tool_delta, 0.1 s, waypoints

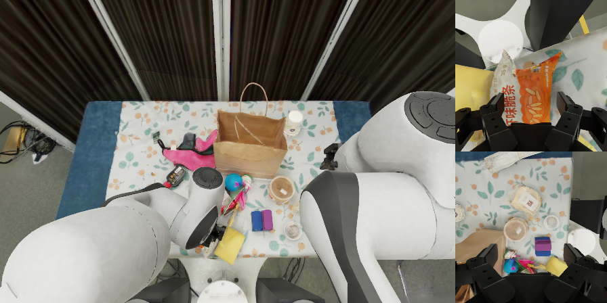R 216 543 137, 2 100 3, 0 3 -100, 85. L -95 837 57, -13 94 -31, -94 -2 34, 67. Camera 872, -1 92 38, 100 2 0

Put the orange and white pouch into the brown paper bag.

L493496510502501501500
